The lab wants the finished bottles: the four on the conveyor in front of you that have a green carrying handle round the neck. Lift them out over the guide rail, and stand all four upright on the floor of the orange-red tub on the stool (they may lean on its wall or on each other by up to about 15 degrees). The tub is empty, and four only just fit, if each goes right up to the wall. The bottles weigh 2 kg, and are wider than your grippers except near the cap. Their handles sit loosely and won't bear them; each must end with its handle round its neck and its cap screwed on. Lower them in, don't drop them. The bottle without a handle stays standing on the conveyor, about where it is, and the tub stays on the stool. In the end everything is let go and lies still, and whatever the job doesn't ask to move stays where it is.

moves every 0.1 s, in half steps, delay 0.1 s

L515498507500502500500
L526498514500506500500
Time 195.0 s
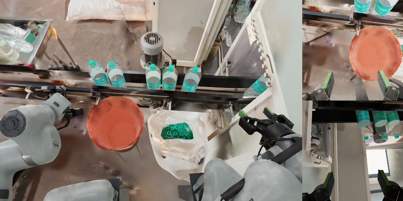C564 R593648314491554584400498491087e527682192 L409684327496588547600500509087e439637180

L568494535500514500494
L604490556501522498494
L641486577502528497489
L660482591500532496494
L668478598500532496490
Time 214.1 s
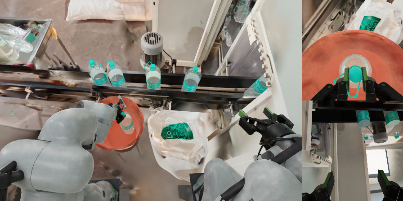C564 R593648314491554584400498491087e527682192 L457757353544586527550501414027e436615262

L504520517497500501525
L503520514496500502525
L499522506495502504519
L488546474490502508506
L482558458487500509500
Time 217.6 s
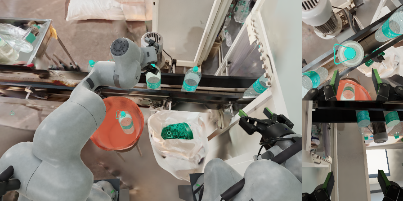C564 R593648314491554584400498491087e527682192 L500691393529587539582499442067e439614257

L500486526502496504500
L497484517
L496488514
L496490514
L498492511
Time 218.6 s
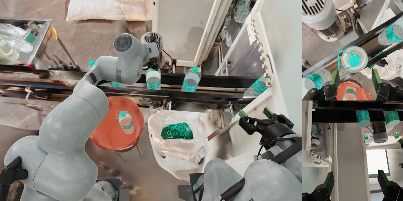C564 R593648314491554584400498491087e527682192 L500689396527587541583501444067e440615261

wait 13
L503510502
L506520506
L513542517
L520564529
L521566534
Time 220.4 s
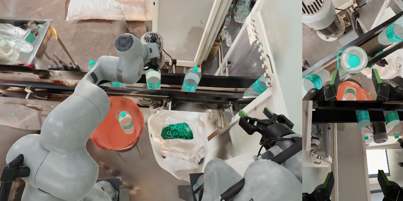C564 R593648314491554584400498491087e527682192 L501692397527588540583500444067e441616263

L522560537
L516538531
L513518525
L509504520
L508498514507500497500
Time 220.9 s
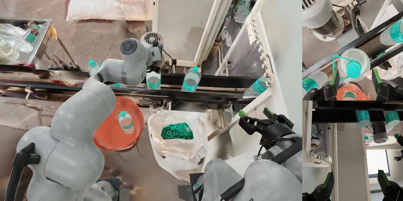C564 R593648314491554584400498491087e527682192 L503700400526588539583500444067e443617267

L506498513506500499460
L506500513504500498460
L504502509504500498460
L505504508503500499460
L504504505501500498463
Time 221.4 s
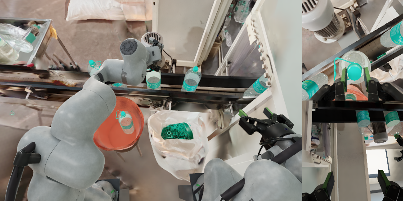C564 R593648314491554584400498491087e527682192 L503699401527587541583501444027e443618268

L504504500500500500472
L504504500500500500473
L504504500500500500474
L504504500500500500474
L504504500
L503504499
L503504499
L503504499
L506488506
L508472510
L509456515
L512440519
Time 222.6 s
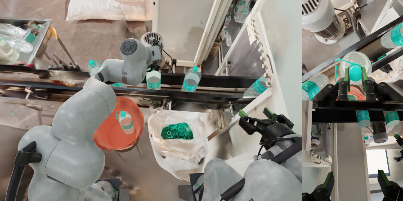C564 R593648314491554584400498491087e527682192 L503699402527587541583501444025e443618269

L509432513
L506422509
L501418498
L497416493
L497416493505498496490
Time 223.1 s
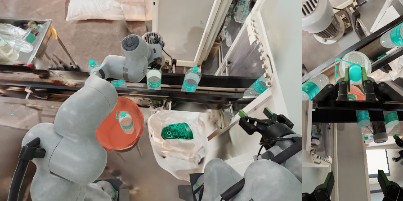C564 R593648314491554584400498491087e527682192 L504699403526588539582500443025e444619270

L497416493505498496490
L497416493507498497490
L497416493507498497490
L497416493507498497490
L496416495507498497490
L498416496507498497490
L498420499509498496490
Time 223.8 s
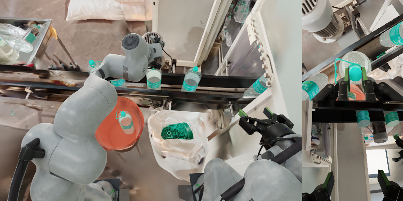C564 R593648314491554584400498491087e527682192 L504697402526589537582499443025e444618269

L498432503509498496490
L497456505508500498490
L499486506
L499510506
L499522506
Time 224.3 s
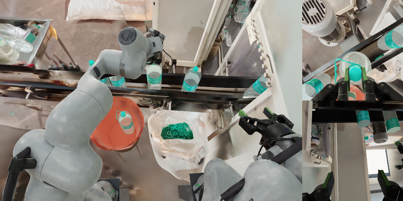C564 R593648314491554584400498491087e527682192 L504685401527587541583501444025e442617265

L500522507
L499516509
L500508507
L500500507
L503492507
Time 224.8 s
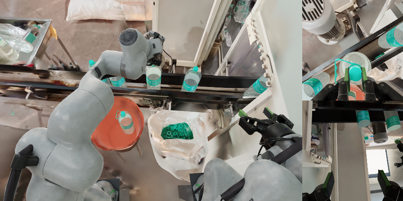C564 R593648314491554584400498491087e527682192 L504689402527588540583500444025e443617267

L501490506
L502492504
L502494501
hold
hold
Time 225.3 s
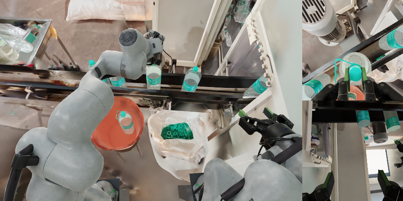C564 R593648314491554584400498491087e527682192 L504688403527587541583501444025e443617267

hold
L501490498
L501480498
L500454500497500501490
L500432500494500501490
L500400500491500504490
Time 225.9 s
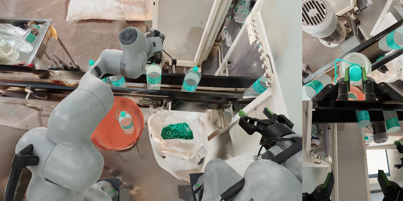C564 R593648314491554584400498491087e527682192 L505684403527587541582501443025e443617267

L499378502491498504490
L498366503490498505490
L499366506491496504490
L492386505491494504490
L488412504491494504490
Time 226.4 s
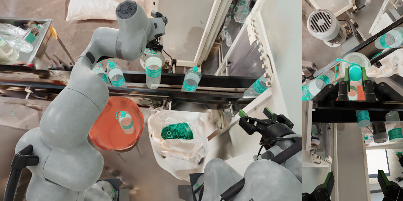C564 R593648314491554584400498491087e527682192 L504659402526589538581501442025e442617267

L474446496491498504490
L461474490492502502490
L436498470493506503490
L414510449494510501490
L387514417494514499490
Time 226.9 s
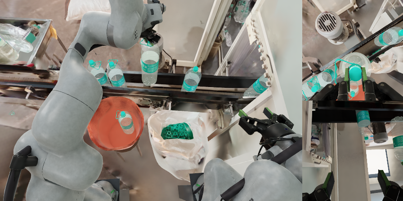C564 R593648314491554584400498491087e527682192 L497650400524590537580503441025e440616263

L370516388492516497490
L363518369493518496490
L365520358493518496490
L369526359494520494490
L373532364493520493490
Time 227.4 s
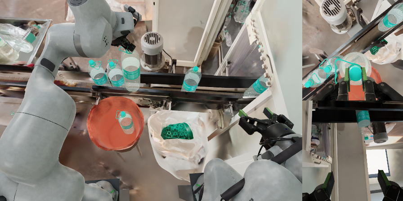C564 R593648314491554584400498491087e527682192 L471649384525591534574505433025e432612247

L378540374494520491490
L380546382494520491490
L384554392496520491490
L387558398496520491490
L402568408496520491490
